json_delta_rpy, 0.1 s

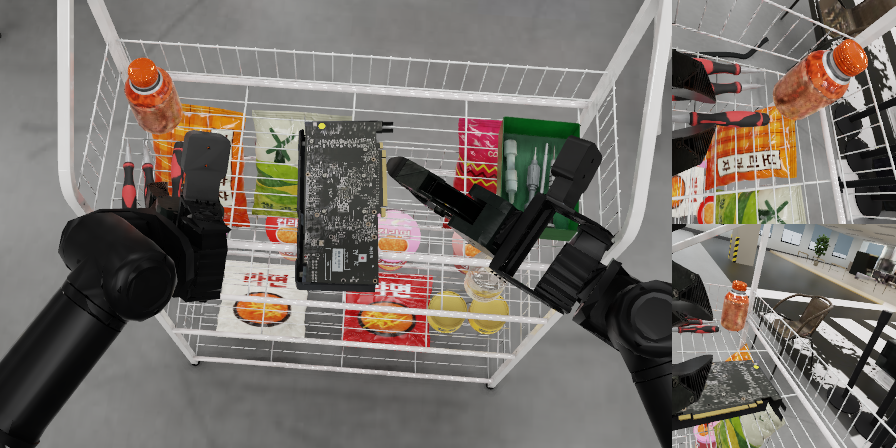R 557 -29 159, 57 72 -40, 1 -49 -87, 34. L 557 263 44, 61 33 -73, 10 -94 -34, 19. Camera 138 14 1090, 35 3 -94, 8 -100 0

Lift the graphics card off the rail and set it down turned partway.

{"right": {"position": {"x": 0.2, "y": -0.5, "z": 0.2}, "rotation": {"roll": -0.1, "pitch": 0.0, "yaw": -0.1}, "grip": 0.37}, "left": {"position": {"x": 0.3, "y": -0.2, "z": 5.0}}}
